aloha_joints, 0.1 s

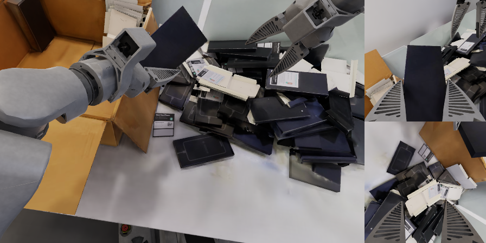R joints 34 -50 -97 -96 7 -15 78, 610 -157 318, 25 12 -96, 82 51 27, 95. L joints 56 46 7 -123 -20 45 -38, 630 107 303, 67 -61 -42, -74 -59 -32, 103. Camera 256 188 686, 43 -24 -87, -17 -97 18
[0.971, 0.796, 0.124, -2.151, -0.350, 0.794, -0.655, 0.86, 0.598, -0.868, -1.686, -1.682, 0.123, -0.261, 1.357, 0.79]

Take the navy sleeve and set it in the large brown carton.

[1.003, 0.711, 0.020, -2.170, -0.383, 0.959, -0.530, 0.60, 0.700, -0.747, -1.862, -1.464, 0.133, -0.022, 1.366, 0.81]
